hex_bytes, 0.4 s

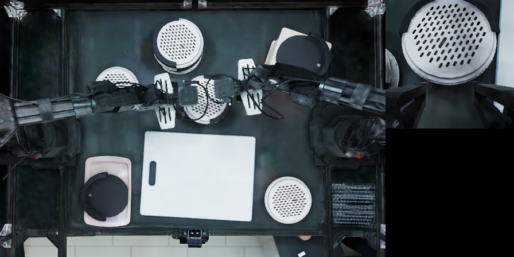R 119 800 130, -31 95 -4, 15 1 -99, 5. L -45 805 102, 49 87 6, 12 -1 -99, 50. Camera 867, -1 100 3, 100 1 0

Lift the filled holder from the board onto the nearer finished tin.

82F7BC82C7EA7FC7EDEFA7F37C78458068007F62F8
